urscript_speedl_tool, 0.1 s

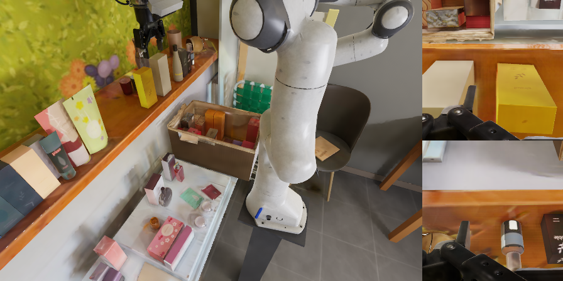R 142 342 1189, -46 86 22, -40 1 -92, 88. L -218 311 819, 0 100 0, -39 0 -92, 87. Camera 932, 0 68 73, 100 0 0

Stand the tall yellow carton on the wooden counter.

speedl(in_tool([0.000, 0.000, 0.000, 0.00, 0.00, 0.00]), a=5) # right
rq_move(0) # right
speedl(in_tool([0.000, 0.000, 0.000, 0.00, 0.00, 0.00]), a=5) # left
rq_move(1) # left
